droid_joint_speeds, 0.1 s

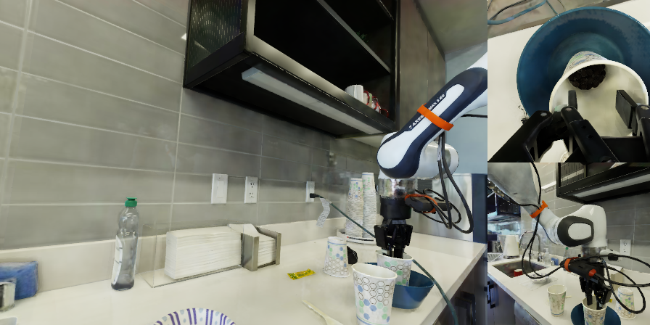R joints 4 0 -30 -133 -1 136 -11, 465 -229 107, 3 -3 -100, 24 97 -2, 41. Camera 235 532 289, 76 -65 8, -65 -75 7

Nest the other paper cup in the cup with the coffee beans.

[0.07, -0.26, 0.14, -0.03, -0.14, -0.22, 0.30, 0.52]
